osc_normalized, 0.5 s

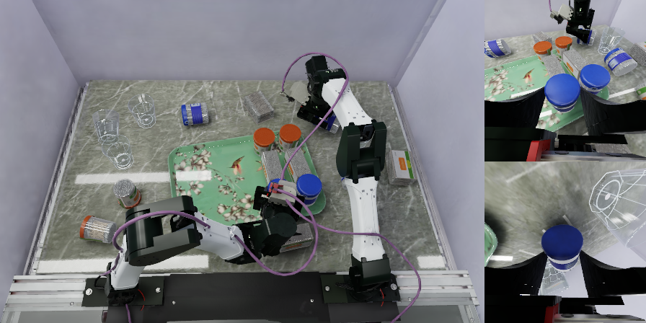R 537 -290 45, 30 -16 -94, 81 -48 34, 67. L 239 -103 101, 96 -26 -13, -26 -97 -1, 70. Camera -180 23 962, 51 -2 -86, -2 -100 2

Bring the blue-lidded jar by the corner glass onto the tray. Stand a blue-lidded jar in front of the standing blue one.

[0.000, 0.000, 0.000, 0.000, 0.000, 0.000, 0.39, -0.009, 0.005, -0.061, 0.018, 0.004, 0.010, 0.31]
